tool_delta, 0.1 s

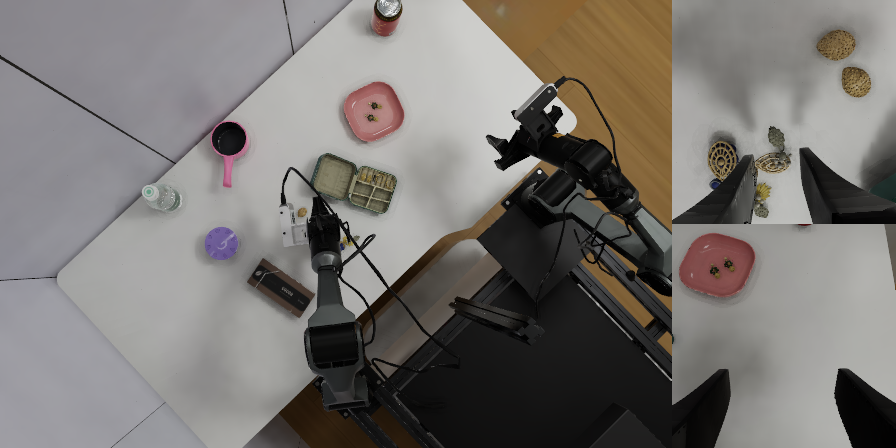R 348 1205 271, -43 78 45, 73 1 68, 68. L -22 1391 62, -1 100 0, -18 -1 98, 31. Camera 1436, 0 100 6, 100 0 0

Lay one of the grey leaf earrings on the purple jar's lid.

R500500500500500500501 L498500505501499499501
